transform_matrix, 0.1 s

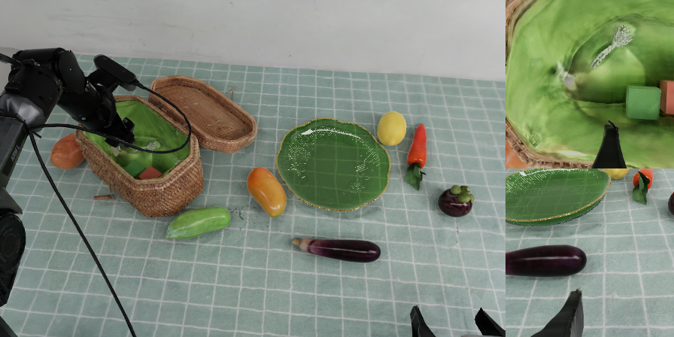R 168 -279 117, 92 10 -38, 7 -99 -9, 99. L 436 307 167, 31 -5 -95, -49 -86 -12, 60. Camera -14 3 739, 56 6 -82, 10 -99 0
right matrix: 0.385 0.073 0.920 0.168 -0.059 -0.993 0.103 -0.279 0.921 -0.094 -0.378 0.117; gripper: 0.099
left matrix: 0.812 -0.493 0.313 0.436 -0.504 -0.862 -0.051 0.307 0.295 -0.117 -0.948 0.167; gripper: 0.060

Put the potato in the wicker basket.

left matrix: 0.779 -0.515 0.358 0.432 -0.518 -0.850 -0.095 0.341 0.353 -0.112 -0.929 0.183; gripper: 0.069
